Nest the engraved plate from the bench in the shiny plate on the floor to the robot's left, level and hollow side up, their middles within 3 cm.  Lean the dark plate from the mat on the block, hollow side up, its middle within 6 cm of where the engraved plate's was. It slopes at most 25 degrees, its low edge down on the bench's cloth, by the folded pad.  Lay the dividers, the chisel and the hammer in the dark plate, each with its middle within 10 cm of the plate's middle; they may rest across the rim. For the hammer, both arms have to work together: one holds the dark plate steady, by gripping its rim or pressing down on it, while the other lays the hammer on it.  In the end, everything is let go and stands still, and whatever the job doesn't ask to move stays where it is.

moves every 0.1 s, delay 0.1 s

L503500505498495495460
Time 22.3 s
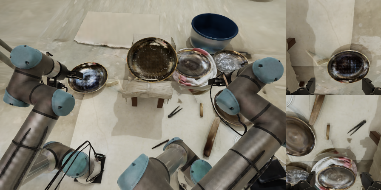C557 R596650366505587548400502508087 L410654377502589546400501503088

L506501509497489490460
L513501519493478479460
L519501527491469470490
L525502535487459462460
L528502540484453457473
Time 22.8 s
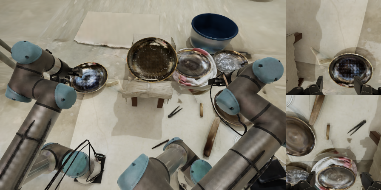C557 R596650366505587548400502508087 L413655381509590542402515488055

L531502544481449454487
L533503546478448453487
L535503547474447454493
L536504547471448454500
L538505547467448456500
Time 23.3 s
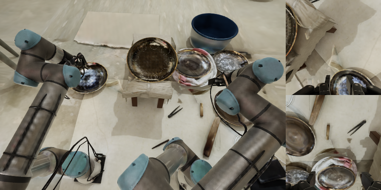C557 R596650366505587548400502508087 L423656393531589534438546437034

L540506548465449457500
L542507548461450459500
L543507548458452460500
L545508548454454462500
L547509547451455463500
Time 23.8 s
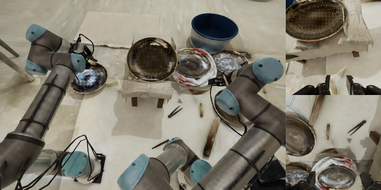C557 R596650366505587548400502508087 L435659407554580525500529404034

L549510547448457465500
L550511547445459467500
L552512547443461468500
L553513547441463470500
L553513546441467472500
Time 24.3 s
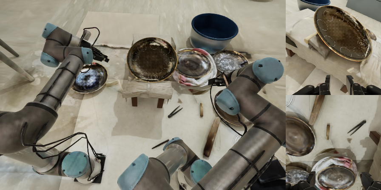C557 R596650366505587548400502508087 L450662421573567513543469415034

L551513544442469473500
L544511537451475478500
L537509531459480482500
L525506521472487488500
L516503513483492492500
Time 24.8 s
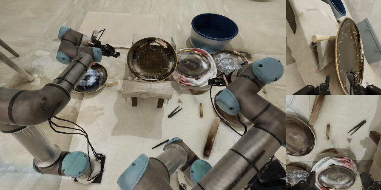C557 R596650366505587548400502508087 L464666433586551505549422461034

L509502507491496496500
L505500504496498498500
L502500502
L501499501
hold
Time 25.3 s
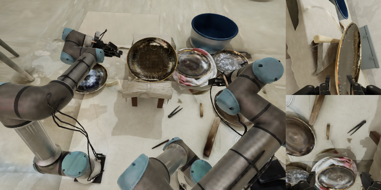C557 R596650366505587548400502508087 L466667436588547504546416473034

hold
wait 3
L509505501
L518509502501500500500
L529514503502500500500
L536520504
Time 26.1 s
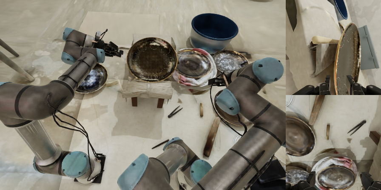C557 R596650366505587548400502508087 L468667436588547504546416472034

L539521503
L539522503
L537521502
L534520502
L525515501
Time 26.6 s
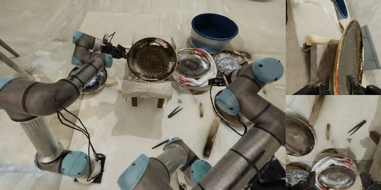C557 R596650366505587548400502508087 L480672437588547504546416471034

L516511500
L509507500
L504505500
L502504500
L500503499
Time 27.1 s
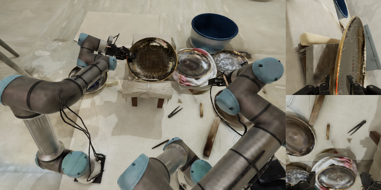C557 R596650366505587548400502508087 L485675438588547505546416471034

L500502499
hold
hold
hold
hold
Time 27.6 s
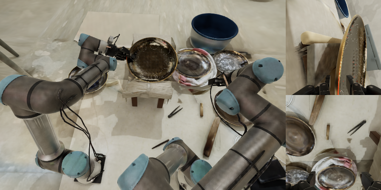C557 R596650366505587548400502508087 L485676437588547504546416472034

hold
L500499500501500500466
L500498500501500500466
L500498500501500500466
L500497500
L500498500500500499478
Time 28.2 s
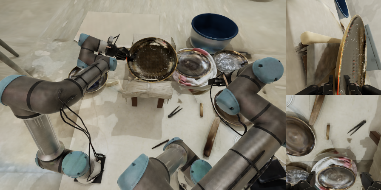C557 R596650366505587548400502508087 L485675437588547505546416471016

L500499500500500499492
L500498500500500499492
L500498500500500499492
hold
hold
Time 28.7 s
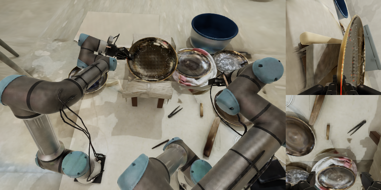C557 R596650366505587548400502508087 L485675437588546505546416471009

hold
R500500500500500500460 L500490501500501498492
R500500500500500500460 L500480501500502497492
R500500500500500500460 L494465503499502494492
L488452504499502492492
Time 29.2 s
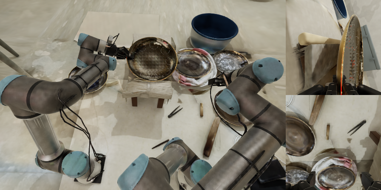C557 R596650366505587548400502508084 L485673437589545504544415471009

R500500500500500500460 L465454506498501493491
R500500500500500500460 L444460507497500494491
R500500500500500500474 L424472508497498497491
R500500500500500500477 L410482508496497499491
R509506498500501503480 L403489508496496500491
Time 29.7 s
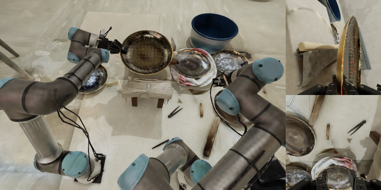C557 R596650366505587548400502508039 L473662440592540502539412473009

R519513496501503505491 L398493508496496501491
R538526493501505511500 L397495508496496501491
R555538489502508515500 L396497508496496502491
R572549486503511520500 L395500508495496502491
R583556484503513523500 L395502508495496502491
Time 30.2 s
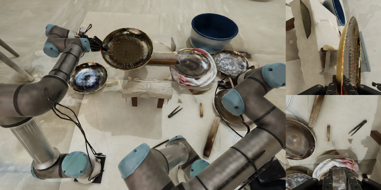C557 R603656364501587549401495512024 L443660443591540505541411479009

R591561482504514526500 L395507508495496502491
R595564481504515527500 L396512508495496502491
R597565480505515528500 L398521508495495502491
R598566479505515528500 L400528508495495502491
R598566479505515529500 L403538507495495502491
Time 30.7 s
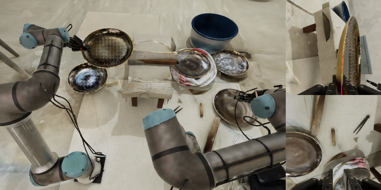C557 R630674359485584552408469525024 L411663446590543507543411485009

R598566479504515529500 L406546507495495502491
R599566480504515529500 L412555507495495502491
R599566480504516529500 L416562507495496502491
R599567480504516529500 L423570507495496502491
R599567480504516528500 L428576506495496502491
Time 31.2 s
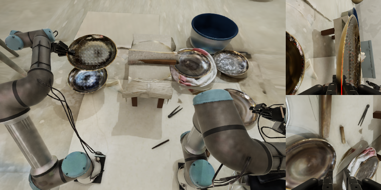C557 R660693354470575559427442536024 L384677448589545510545411492009

R598568481504515528500 L435581506495496502491
R597569481504515527500 L440585505495496502491
R587574485503514526500 L449587505496496502491
R577578489503512524500 L457588504496497502491
R557582496502510521500 L469587502497498501491
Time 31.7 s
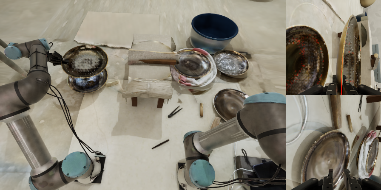C557 R689713348460562568453423543024 L364701450588547511547412499010

R540585502502508518500 L478585501
R522576506501506513500 L487574500
R511566508500504509500 L493564499
R504546507500502506500 L497545499
R501529505500501503500 L499529499
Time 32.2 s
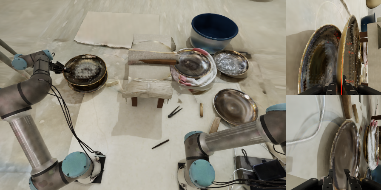C557 R701736348456554572470416545024 L358725451587547512548412501010

R499516503 L500516499
R499508502 L500508499
R499504501 L500504498
R499503501 L500502498
R499502501
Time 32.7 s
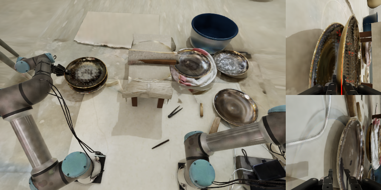C557 R701742349455553572472415545024 L357730451587548512548412502010

hold
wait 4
R496504506 L500508501502500501491
R491508512 L500517501503501502491
R486513519 L500522501503501502491
R482517524 L501525500503501502491
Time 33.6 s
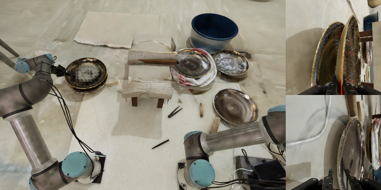C557 R700743351455553572472415545024 L357732451587548512548412501010

R480516527 L501521500
R480515528 L501515500
R482512526 L501510500
R484509525 L501506500
R486506522 L501504500
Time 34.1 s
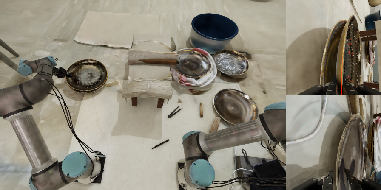C557 R694748358455553572472415545024 L357737451586549512549413499010

R487504521 L501503500
R491502515
R494501510
R497500505
R498499503
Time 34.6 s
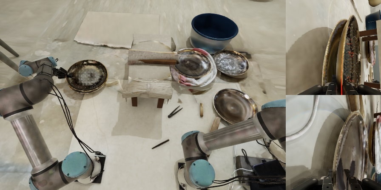C557 R691749364455553572472415545024 L358738451586549512550413498010

R499499502
R500498501
hold
hold
hold
hold
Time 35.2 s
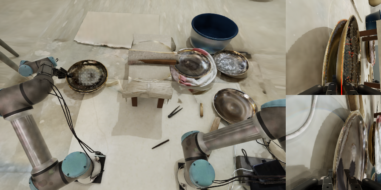C557 R690749364455553572472415545024 L358738451586549512549413499010

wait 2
R500500500500500501476
R500499500500500501476
R500499500500500501476
R500499500
R500500500500500500483
